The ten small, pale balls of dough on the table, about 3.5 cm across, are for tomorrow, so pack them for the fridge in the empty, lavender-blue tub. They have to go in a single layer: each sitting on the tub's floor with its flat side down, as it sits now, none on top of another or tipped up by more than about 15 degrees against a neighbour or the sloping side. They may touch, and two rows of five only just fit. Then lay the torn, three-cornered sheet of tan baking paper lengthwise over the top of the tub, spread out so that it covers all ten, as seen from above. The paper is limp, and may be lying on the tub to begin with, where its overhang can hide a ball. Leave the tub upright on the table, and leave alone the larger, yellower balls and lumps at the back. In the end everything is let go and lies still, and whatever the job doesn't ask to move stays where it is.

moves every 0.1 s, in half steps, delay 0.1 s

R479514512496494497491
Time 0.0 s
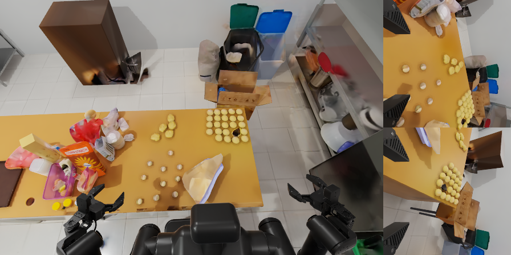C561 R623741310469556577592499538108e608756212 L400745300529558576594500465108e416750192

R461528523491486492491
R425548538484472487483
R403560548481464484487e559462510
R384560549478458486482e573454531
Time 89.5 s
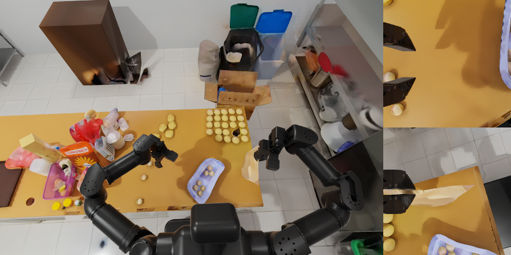C561 R586752338500600500403500524009e637696275 L447785345500600500446500416053e396701283

L373554524
L408560513
L438550504
L475528501
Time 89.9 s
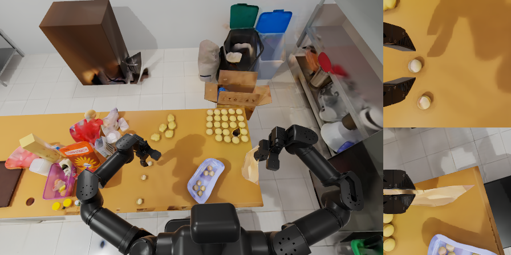C561 R586752338500600500403500524009e637696275 L426794350500600500447500415053e393703279

L492512498
hold
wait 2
L502518500
L502534500
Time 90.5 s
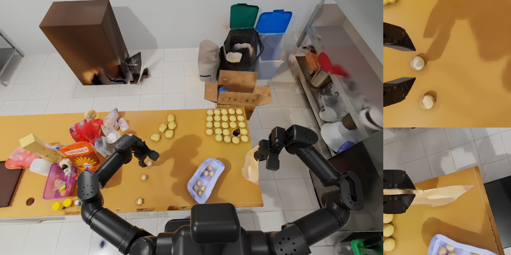C561 R586752338500600500403500524009e637696275 L423796350500600500447500415053e393704279

L500546498
L498546498
L498536498
L498526498
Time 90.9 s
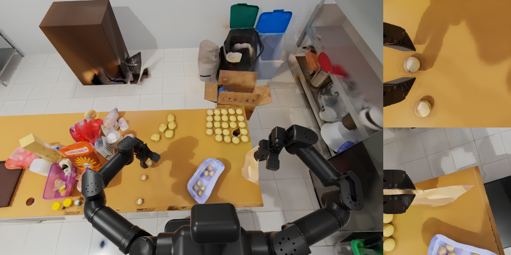C561 R586752338500600500403500524009e637696275 L424804350500600500447500415053e395707280

L500514500500500500467
L498510500500500500467
L498504500500500500474
L500502498500500500490
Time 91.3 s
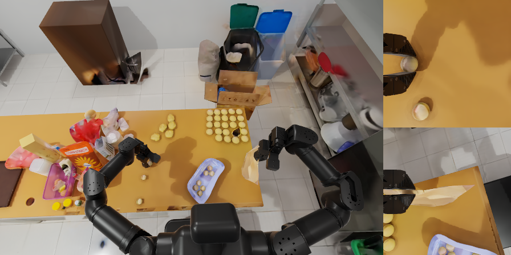C561 R586752338500600500403500524009e637696275 L424807350500600500447500415028e395708281

L500502498500500500495
L500502498500500500495
L500482498500500500495
L500464498500500500505
L504420503
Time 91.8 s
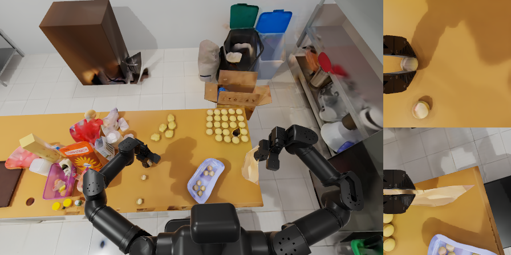C561 R586752338500600500403500524009e637696275 L423805349500600500447500415026e395707280

L511388504
L547404499
L578436487
L616470470
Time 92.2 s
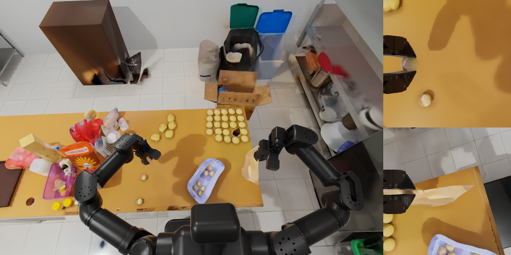C561 R586752338500600500403500524009e637696275 L429789348500600500448500415026e393702278

L637486468
L650494460
L649496460
L647498459
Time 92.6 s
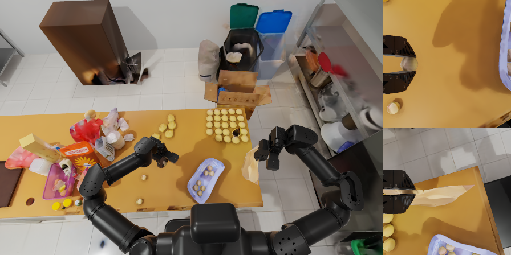C561 R586752338500600500403500524009e637696275 L455786342500600500448500414026e398701284

L647498459
L645498457
L645498459
L645498459
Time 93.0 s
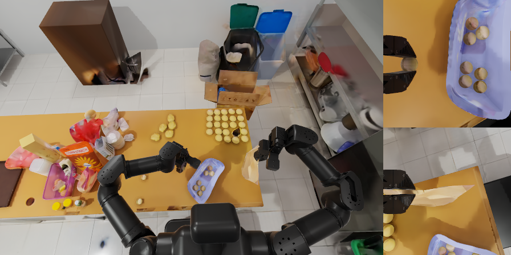C561 R586752338500600500403500524009e637696275 L484786334500600500448500415026e413702297

L645498459
L638498462
L627498468
L592498477
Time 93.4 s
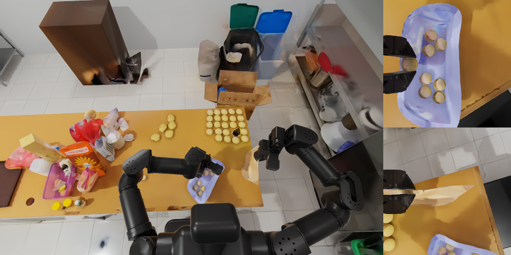C561 R586752338500600500403500524009e637696275 L512786326500600500447500415026e434705307

L560498485
L523500496
L509498498
hold
